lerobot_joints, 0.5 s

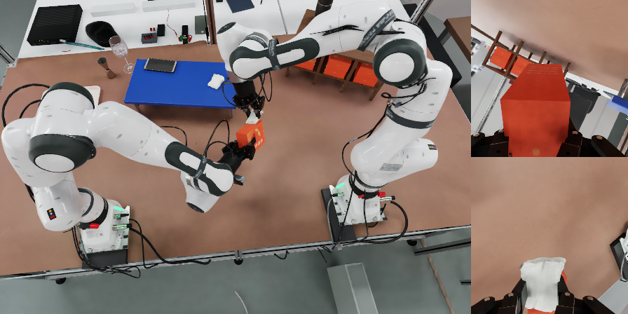R joints -3 23 59 -108 -10 96 95, 287 -127 238, -35 -25 -90, -47 -79 39, 37. L joints -68 20 -20 -133 124 112 1, 198 -93 204, 78 -59 -20, 48 77 -43, 50. Camera -320 -10 1136, 43 -3 -90, -10 -99 -2
{"right_j1.pos": -2.6, "right_j2.pos": 22.6, "right_j3.pos": 59.3, "right_j4.pos": -107.6, "right_j5.pos": -9.7, "right_j6.pos": 96.2, "right_j7.pos": 95.0, "right_grip.pos": 42, "left_j1.pos": -68.5, "left_j2.pos": 20.3, "left_j3.pos": -20.5, "left_j4.pos": -133.2, "left_j5.pos": 124.2, "left_j6.pos": 112.5, "left_j7.pos": 1.0, "left_grip.pos": 56}

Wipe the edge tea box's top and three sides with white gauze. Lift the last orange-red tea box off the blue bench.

{"right_j1.pos": -8.2, "right_j2.pos": 22.4, "right_j3.pos": 59.8, "right_j4.pos": -111.8, "right_j5.pos": -0.7, "right_j6.pos": 100.3, "right_j7.pos": 91.6, "right_grip.pos": 0, "left_j1.pos": -68.5, "left_j2.pos": 20.5, "left_j3.pos": -20.3, "left_j4.pos": -132.9, "left_j5.pos": 124.1, "left_j6.pos": 112.7, "left_j7.pos": 1.0, "left_grip.pos": 12}
